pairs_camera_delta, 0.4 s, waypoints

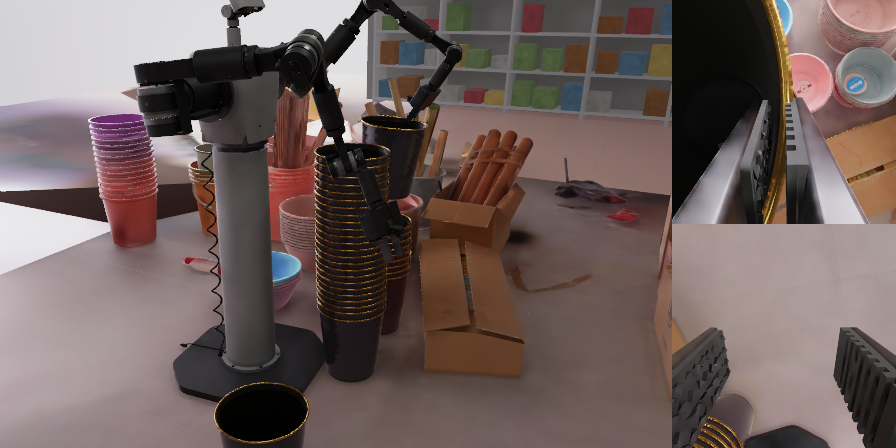R 161 86 1646, 33 94 7, -60 27 -75, 48. L 280 -398 2241, -49 71 50, 47 -27 84, 7. Camera 1252, 0 -94 -34

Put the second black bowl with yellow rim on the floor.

R: position x=+0 y=+0 z=+0 grip=+1 | L: position x=+50 y=+103 z=-74 rotation rx=+5.4 ry=-8.2 rz=-13.4 grip=-7
